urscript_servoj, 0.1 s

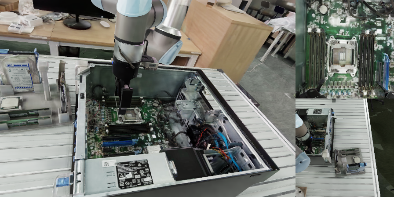R joints 49 -103 140 -131 -87 50, 347 -102 90, 9 0 -100, 100 -1 9, 87. Camera 763 -214 491, -70 34 -63, 25 94 23
servoj([0.8636, -1.8003, 2.4453, -2.2926, -1.5265, 0.8810])
rq_move(1)

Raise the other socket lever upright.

servoj([0.9215, -1.6537, 2.3928, -2.4295, -1.5027, 0.9415])
